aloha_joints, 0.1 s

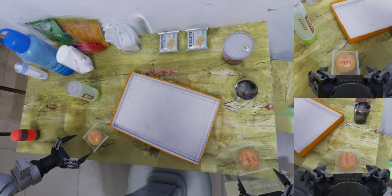R joints -136 65 69 128 16 -29 -36, 189 -372 75, 54 19 -82, 33 -94 0, 102. L joints 133 -47 -56 -133 -19 34 29, 234 253 76, 43 -38 -82, -66 -75 0, 102. Camera 310 -203 719, 17 28 -94, 5 -96 -28
[2.322, -0.819, -0.976, -2.321, -0.327, 0.589, 0.498, 1.00, -2.375, 1.138, 1.205, 2.242, 0.285, -0.512, -0.623, 1.00]

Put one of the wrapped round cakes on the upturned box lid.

[2.319, -0.817, -0.972, -2.316, -0.326, 0.589, 0.496, 1.00, -2.370, 1.135, 1.202, 2.239, 0.284, -0.513, -0.622, 1.00]
